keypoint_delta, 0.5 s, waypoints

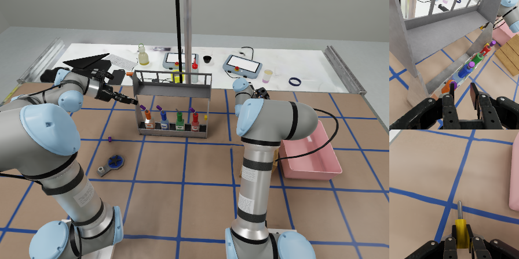R 406 903 852, 55 82 14, 25 0 -97, 18. L -285 700 735, 76 60 23, 55 -41 -73, 28. Camera 949, 1 78 63, 100 -1 0

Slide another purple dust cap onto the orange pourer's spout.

R500500500504501483496501517 L500498500501498497496502503
